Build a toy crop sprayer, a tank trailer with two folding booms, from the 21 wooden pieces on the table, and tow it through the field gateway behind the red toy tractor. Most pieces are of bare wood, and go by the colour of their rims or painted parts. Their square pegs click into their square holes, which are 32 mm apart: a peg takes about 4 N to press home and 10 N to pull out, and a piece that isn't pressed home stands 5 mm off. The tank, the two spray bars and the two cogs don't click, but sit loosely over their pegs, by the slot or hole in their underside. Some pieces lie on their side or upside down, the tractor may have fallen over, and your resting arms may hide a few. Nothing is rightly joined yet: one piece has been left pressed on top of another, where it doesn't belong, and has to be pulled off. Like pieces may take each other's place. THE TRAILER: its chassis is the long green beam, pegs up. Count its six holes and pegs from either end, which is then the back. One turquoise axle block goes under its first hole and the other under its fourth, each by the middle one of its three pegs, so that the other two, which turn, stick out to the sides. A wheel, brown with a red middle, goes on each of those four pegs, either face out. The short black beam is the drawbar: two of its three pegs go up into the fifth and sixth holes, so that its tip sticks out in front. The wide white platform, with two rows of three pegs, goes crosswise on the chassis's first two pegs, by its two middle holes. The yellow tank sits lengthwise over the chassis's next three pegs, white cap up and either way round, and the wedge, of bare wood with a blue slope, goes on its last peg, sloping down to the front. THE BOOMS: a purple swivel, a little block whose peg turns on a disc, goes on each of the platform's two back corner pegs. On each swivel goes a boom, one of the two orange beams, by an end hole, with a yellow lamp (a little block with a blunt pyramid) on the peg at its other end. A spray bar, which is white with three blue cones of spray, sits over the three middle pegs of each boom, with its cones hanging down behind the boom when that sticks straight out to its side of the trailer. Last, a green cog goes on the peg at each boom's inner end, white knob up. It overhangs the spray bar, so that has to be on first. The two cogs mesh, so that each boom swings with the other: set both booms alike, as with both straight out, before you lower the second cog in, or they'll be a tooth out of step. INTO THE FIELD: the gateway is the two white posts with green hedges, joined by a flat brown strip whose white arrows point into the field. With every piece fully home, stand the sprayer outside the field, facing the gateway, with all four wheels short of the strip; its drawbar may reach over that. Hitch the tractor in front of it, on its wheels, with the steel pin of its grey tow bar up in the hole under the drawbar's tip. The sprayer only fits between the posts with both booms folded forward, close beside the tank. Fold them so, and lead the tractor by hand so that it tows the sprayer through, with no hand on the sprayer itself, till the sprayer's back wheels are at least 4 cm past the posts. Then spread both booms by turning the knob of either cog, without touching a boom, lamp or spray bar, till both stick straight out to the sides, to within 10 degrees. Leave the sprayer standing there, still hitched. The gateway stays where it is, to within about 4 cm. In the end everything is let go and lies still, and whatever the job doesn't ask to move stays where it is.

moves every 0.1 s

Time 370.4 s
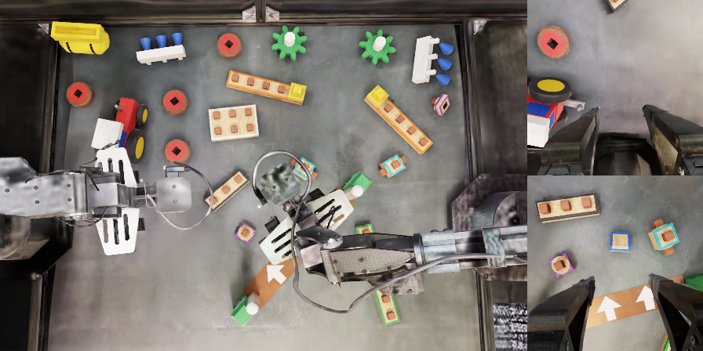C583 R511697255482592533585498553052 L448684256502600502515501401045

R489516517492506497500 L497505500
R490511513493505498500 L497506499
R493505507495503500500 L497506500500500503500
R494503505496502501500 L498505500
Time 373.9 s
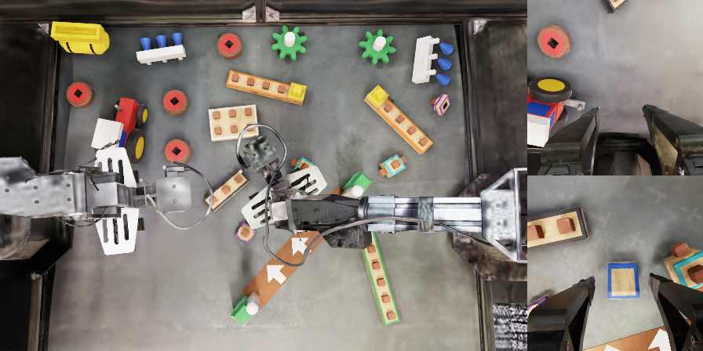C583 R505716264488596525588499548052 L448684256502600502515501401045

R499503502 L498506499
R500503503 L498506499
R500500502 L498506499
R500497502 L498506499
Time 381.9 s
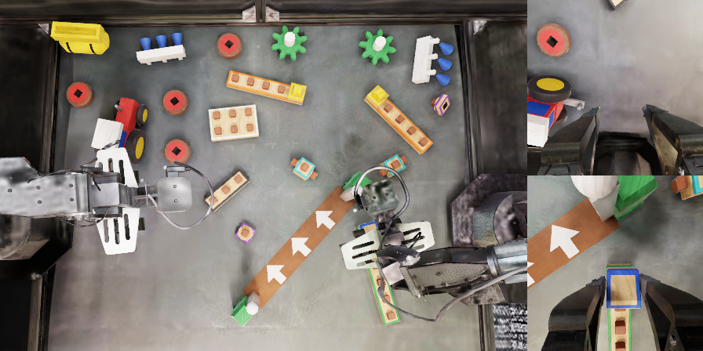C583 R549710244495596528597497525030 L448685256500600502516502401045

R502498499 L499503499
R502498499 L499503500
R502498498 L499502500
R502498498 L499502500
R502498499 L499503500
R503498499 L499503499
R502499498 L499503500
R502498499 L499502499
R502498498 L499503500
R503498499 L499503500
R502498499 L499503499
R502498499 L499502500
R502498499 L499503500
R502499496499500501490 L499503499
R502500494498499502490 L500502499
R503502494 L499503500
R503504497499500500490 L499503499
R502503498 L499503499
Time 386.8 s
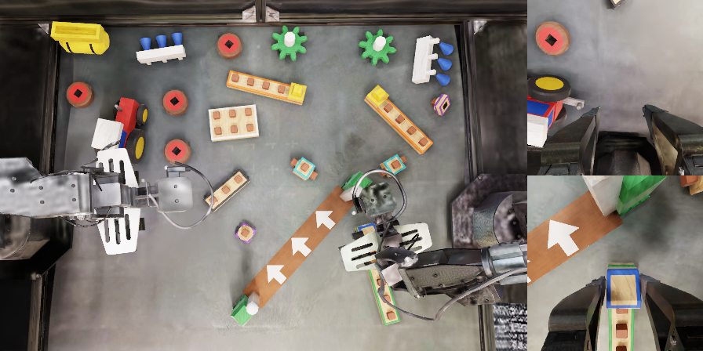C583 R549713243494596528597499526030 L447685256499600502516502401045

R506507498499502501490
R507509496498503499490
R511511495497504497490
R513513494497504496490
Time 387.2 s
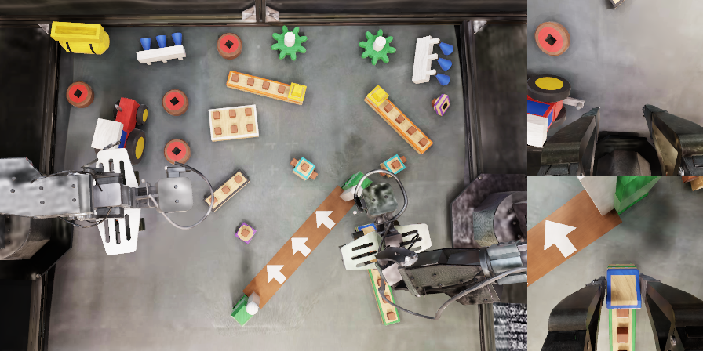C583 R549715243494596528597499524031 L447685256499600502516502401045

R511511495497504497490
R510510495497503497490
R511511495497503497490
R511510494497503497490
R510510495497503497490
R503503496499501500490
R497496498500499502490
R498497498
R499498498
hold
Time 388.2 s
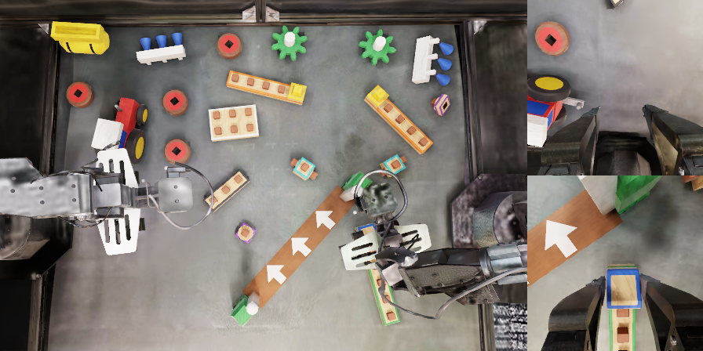C583 R549715243494596527597500524031 L447685256499600502516502401045

R500499499
R500499498
R500498498
R500498498
R500498498
R500498498
R500499498
R500499498
R501499498
R500498498
R500499498
hold
R500499498
R500498498
R500499498499500501516
R499498498499500501516
R501499498500500500513
R501499498
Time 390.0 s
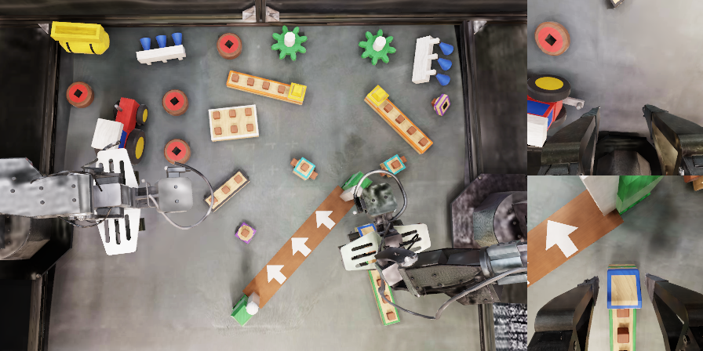C583 R549715243493596528597500524044 L447685256499600502516502401045

R500498498
R500498498
R500498498
R500482493499499501500
R500465488499497501500
R500464486498490499509
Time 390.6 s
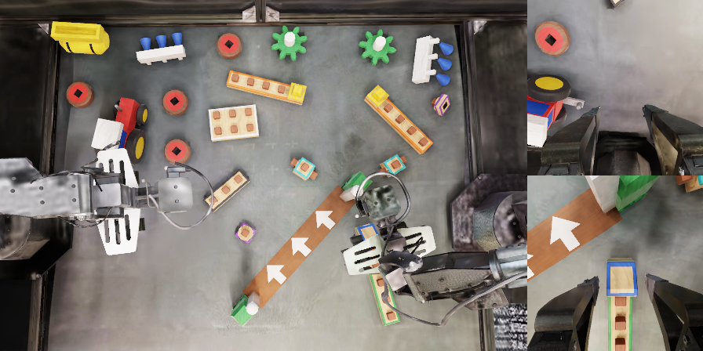C583 R549709241494596528596498528046 L447685256499600502516502401045

R501472487497485497509
R501483488497482496505
R500489488497481496500
R501492488497480496500
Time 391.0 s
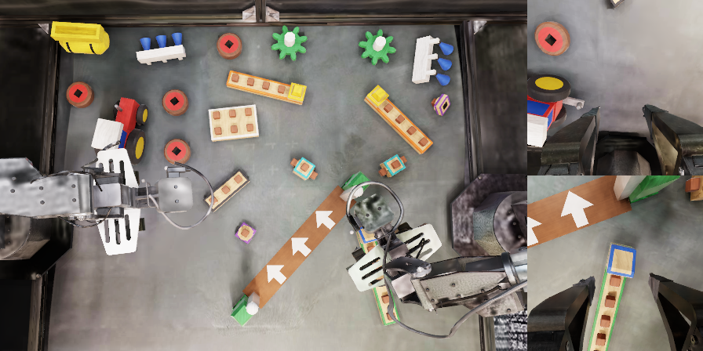C583 R551705239495597524586492550052 L447685256499600502516502401045

R501492488496480497500
R500492488496481497500
R500493488496481497500
R500493487496481497500
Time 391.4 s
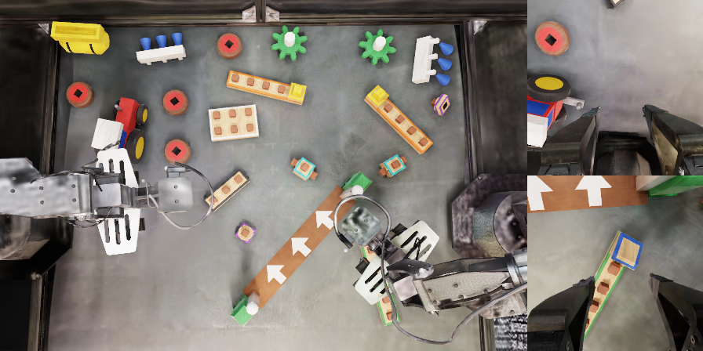C583 R552704236496598520570489570052 L447685256499600502516502401045

R501493487496480498500
R500493487496480498500
R500493487496480498500
R499493487496480498500
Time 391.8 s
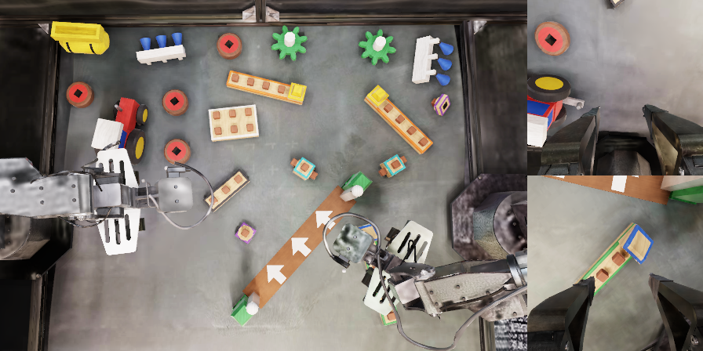C583 R553703234497599516552488585052 L447685256499600502516502401045

R501493487496480498500
R500493487495480499500
R500493487495481499500
R499492486495481499500
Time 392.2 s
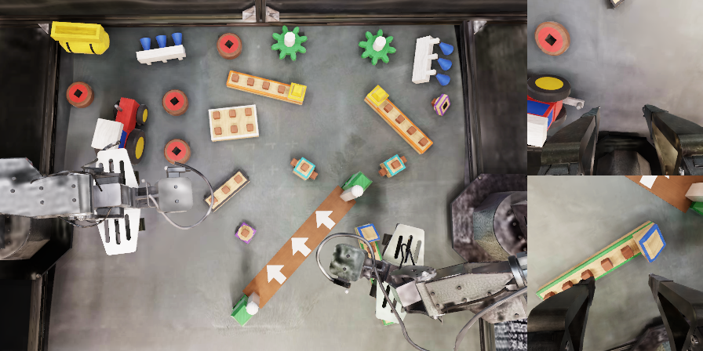C583 R553702232498599512527489596052 L447685256499600502516502401045

R499492486495481499500
R499492486495480500500
R500493486495480500500
R500493486495480500500
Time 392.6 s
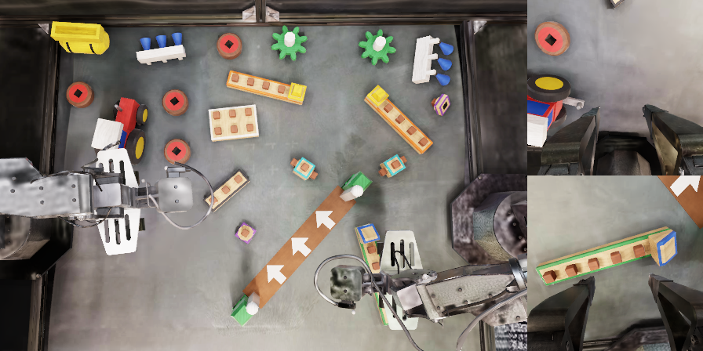C583 R554702229499600507498493600052 L447685256499600502516502401045

R500492486495480500500
R500496488495486501500
R501500491496492500500
R501502493497495500500
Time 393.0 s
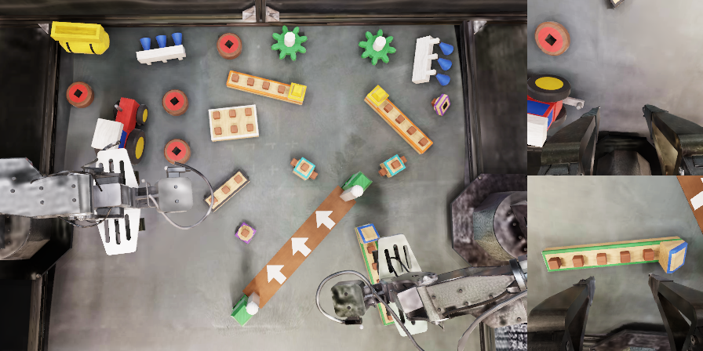C583 R554702227499600504481496598052 L447685256499600502516502401045

R502504495497496500500
R503507495498496500500
R504507495498497499500
R503504496
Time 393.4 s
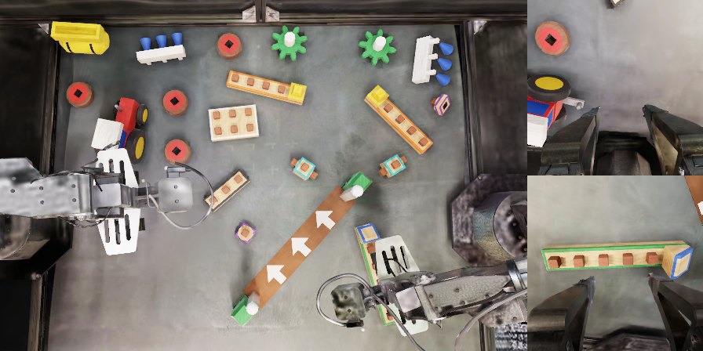C583 R554704227500600503477497597052 L447685256499600502516502401045

R503501496
R502500496
R502500497
R502500497
R502500496
R502500496
R502500496
R502500497
R502499496
R502499497
R502500497
R503500497
R502500496
R503500497
R502507495497500501500
R502514494496500502500
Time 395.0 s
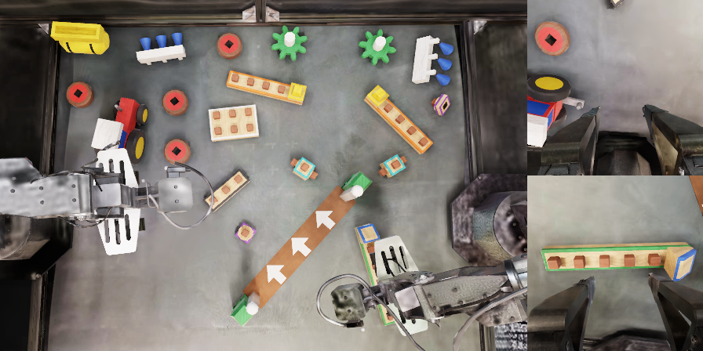C583 R554705227500600503476498597052 L447685256499600502516502401045

R502518495497501501500
R501516495
R502514496
R502511496
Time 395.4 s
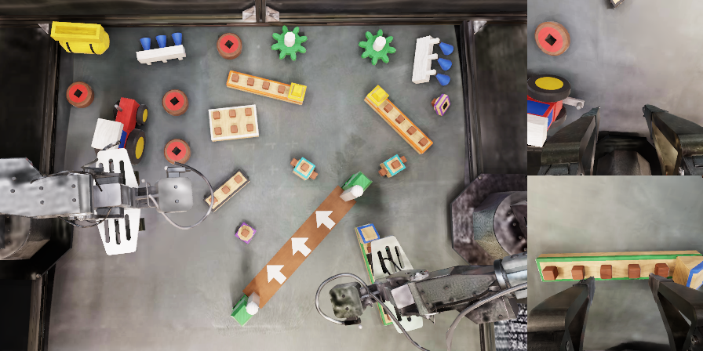C583 R554711226499600501476499597052 L447685256499600502516502401045

R503507496498501500500
R502505496
R502507497
R502508498
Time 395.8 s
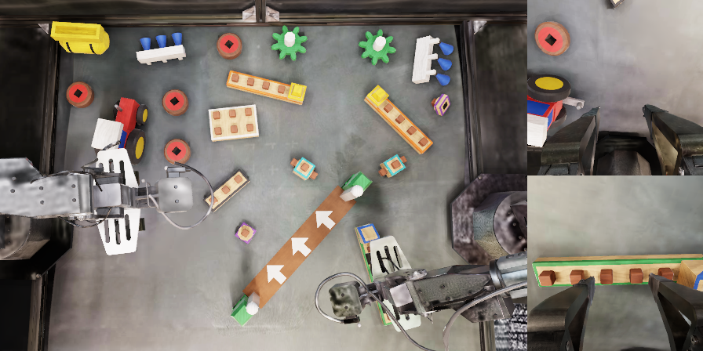C583 R554713226499600501476499597052 L447685256499600502516502401045

R502508497
R502505497
R502502498
R502501498
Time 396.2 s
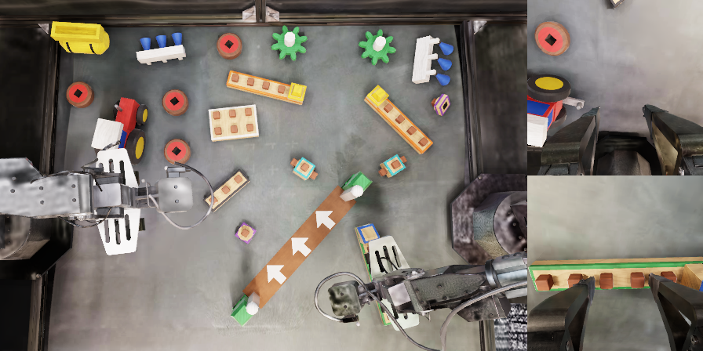C583 R554715226499600501476499597052 L447685256499600502516502401045

R502500497
R503500498
R502500497
R502500498
R502500497
R502500498
R503500497
R502499497
R503500498
R502499497
R502499497
R502499498
R502499497
R502499498
R501499497
R502499498
R502499497
R502500497498501500460
R502499497498501500460
R502499498499501500460
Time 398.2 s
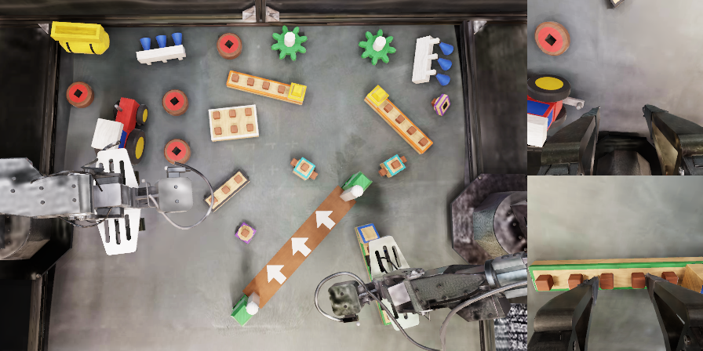C583 R554715226499600500476499597045 L447685256499600502516502401045

R502499497498501501460
R502499498499501501460
R502499498
R501499498
R502499497
R502499497
R501499497
R502499497
R501499498
R503500498
R503499497
R502499498
R502499497
R502499498
R503500497
R502499498
R501499497
R501499498
R502499497
R503500497
R500485497 L488500498
R498470498499500501490 L475500495
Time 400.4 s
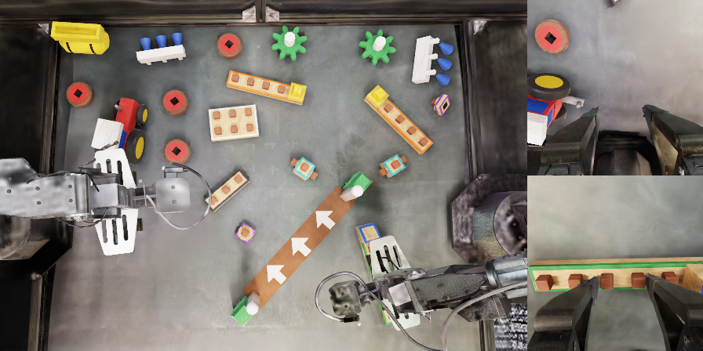C583 R554714226500600501476499597045 L445685256500600502516502401045

R494464496498500503490 L473500495
R494460495498500503490 L473501496
R494456496498500502490 L473504497
R495453495 L472504497
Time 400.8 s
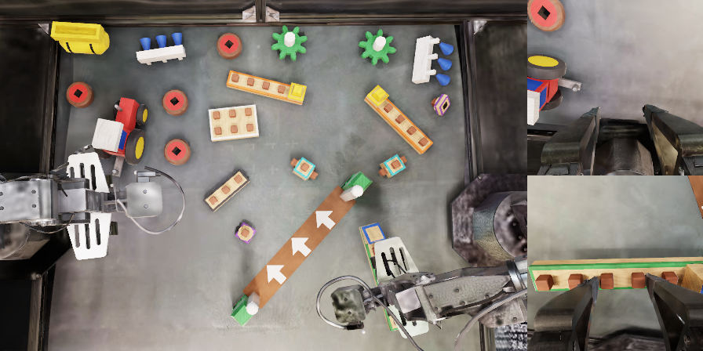C583 R553701226500600501476499597045 L436685254501600502516502401045

R496466496498500502490 L480504498
R494466497498497503490 L490503499
R492461500498495503490 L496503499
R491455501498494502490 L497503499
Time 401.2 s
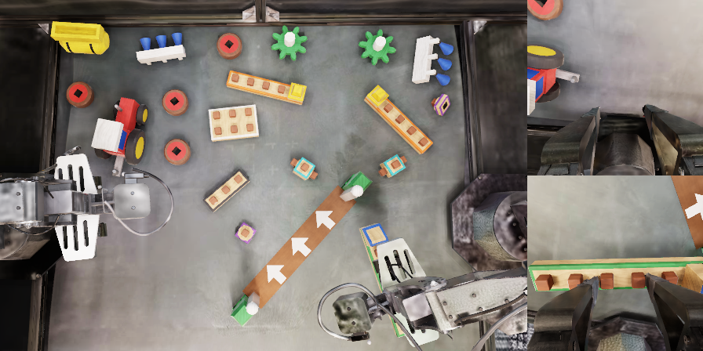C583 R552690226499600502470498595045 L433685254501600502516502401045

R484462504498489502490 L497503500
R477470506498484502490 L498503500
R472479508498481502490 L497504499
R471484508499481501490 L497503500
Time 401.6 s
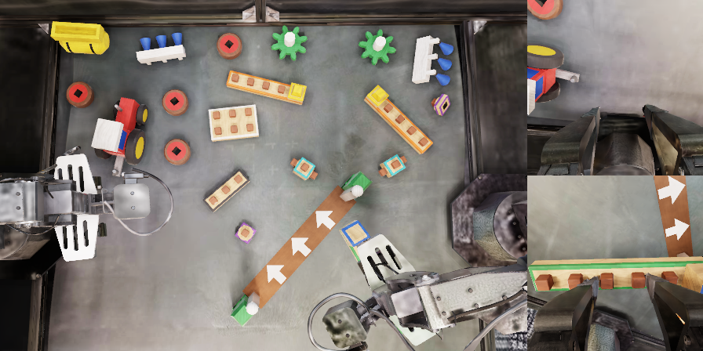C583 R545682228499600501453499588045 L433685254501600502516502401045

R470487509499480501490 L497503500
R470488510498480501490 L498503500
R470489511498480502490 L497504500
R470489512498481502490 L497503500
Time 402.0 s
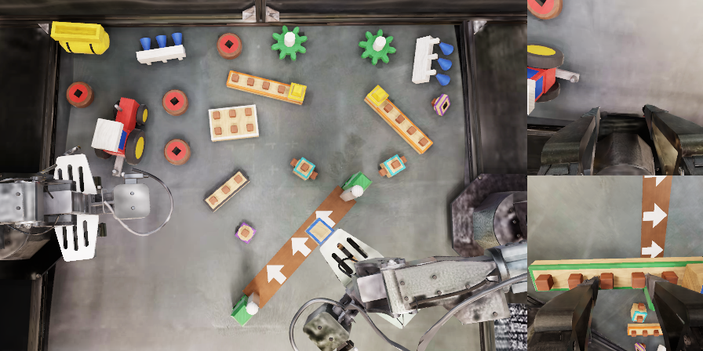C583 R533680233500600501428499569045 L433685254501600502516502401045

R472490512498481502490 L497503500
R472491514498481502490 L498502500
R472491516498481502490 L498503500
R472492516498480502490 L498502500
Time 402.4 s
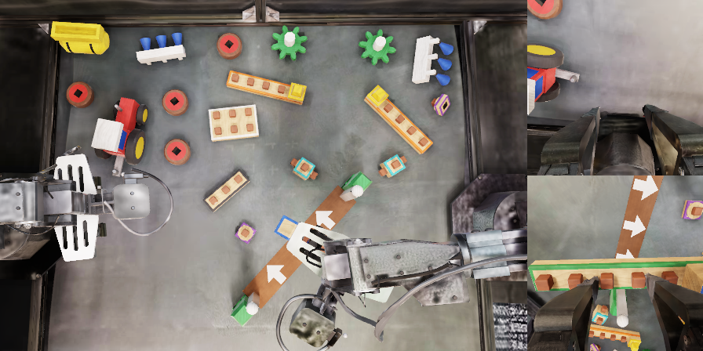C583 R523679239500600500412500548045 L433685254501600502516502401045

R474492518499480502490 L498503500
R475491517498480502490 L498502500
R475492519498480502490 L498502500
R475493521498481502490 L498503500
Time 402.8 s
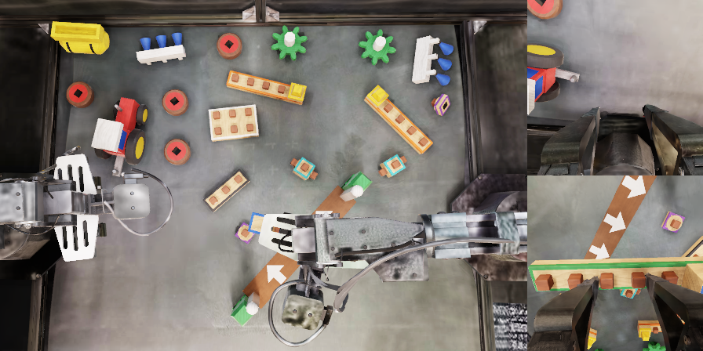C583 R513679246500600499402500522045 L433685254500600502516502401045

R477493522498481502490 L498503500
R478492522498481502490 L498503500
R478493522498480502490 L498503500
R479494523498480503490 L498503500
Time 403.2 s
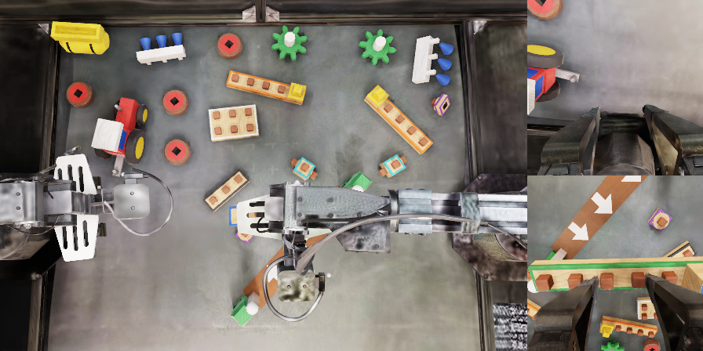C583 R505680254501600499400501495045 L433685254500600502516502401045

R480494525499481503490 L498503500
R481494525498480502490 L498503500
R482494527498480503490 L498503500
R484495527498481502490 L499503500
